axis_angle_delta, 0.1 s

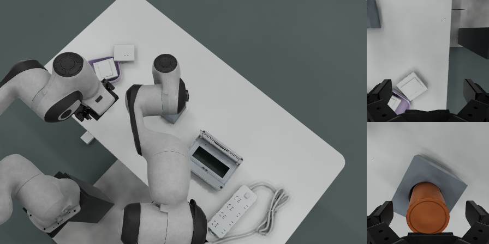R 543 146 123, 0 0 -100, -58 81 0, 85. L 330 252 315, 1 2 -100, -100 0 -1, 85. Camera 224 -202 1424, 21 18 -96, 66 -75 0

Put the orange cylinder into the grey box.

right position: 0.0 0.0 0.2; rotation: -0.57 0.77 0.29 0.2
